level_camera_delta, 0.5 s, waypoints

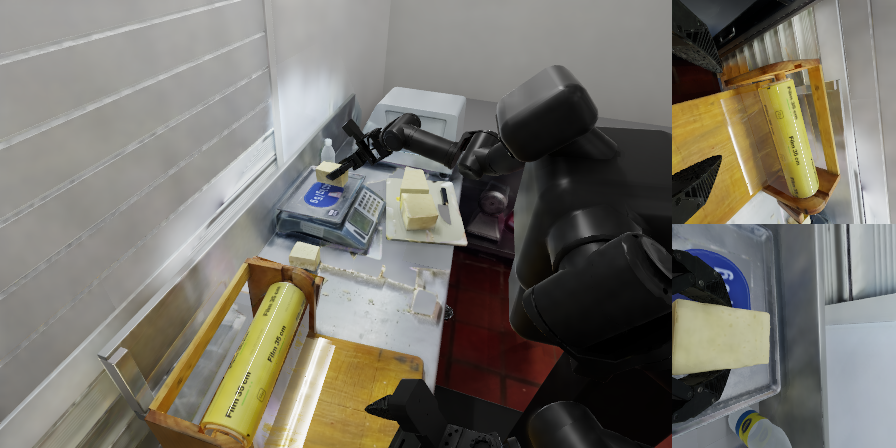R -12 710 1242, -69 66 30, 40 0 92, 64. L 19 629 267, -68 59 44, 56 2 83, 95. Camera 888, 1 61 79, 100 -1 0

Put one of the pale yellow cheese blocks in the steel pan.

R492531525500501502488
